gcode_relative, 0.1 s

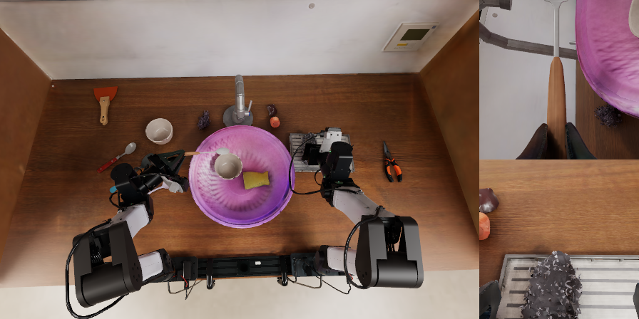R 393 -271 111, 85 -4 -52, -5 -100 0, 84. L 336 188 166, 70 -70 -14, -24 -5 -97, 12. Camera 28 25 915, 36 -2 -93, -3 -100 1

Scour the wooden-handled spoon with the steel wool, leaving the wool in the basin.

T1 G91 G1 X1.3 Y0.8 Z-4.3 A0.0 B-0.5 C-0.1 S84.7
T2 G91 G1 X0.0 Y0.0 Z0.0 A0.0 B0.0 C0.0 S0.0
